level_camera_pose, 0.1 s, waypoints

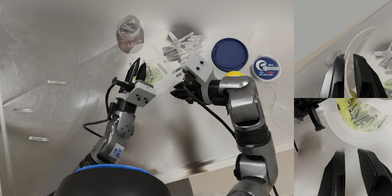R 73 591 183, -73 65 21, 51 31 80, 17. L -16 561 243, 29 -4 96, 83 51 -23, 10. Camera 700, 0 96 26, 100 0 0
R518648296427565521551531580017 L496640311529496596583551477010

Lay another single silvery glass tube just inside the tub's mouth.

R532649288436565541569524569017 L496640311528496596583551478000
